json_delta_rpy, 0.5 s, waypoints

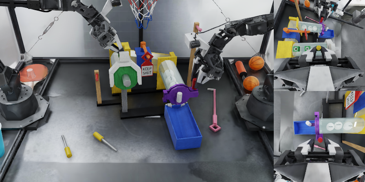R 5 -187 161, -7 43 -90, 99 14 0, 38. L 26 68 269, -6 -65 -76, -97 -14 20, 17. Camera -830 7 729, 81 1 -59, 1 -100 0

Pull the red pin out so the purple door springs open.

{"right": {"position": {"x": 0.0, "y": 0.0, "z": 0.1}, "rotation": {"roll": 0.0, "pitch": -0.1, "yaw": 0.1}, "grip": 0.49}, "left": {"position": {"x": 27.1, "y": 5.4, "z": 98.3}, "rotation": {"roll": -0.1, "pitch": 0.1, "yaw": 0.0}, "grip": 0.00}}
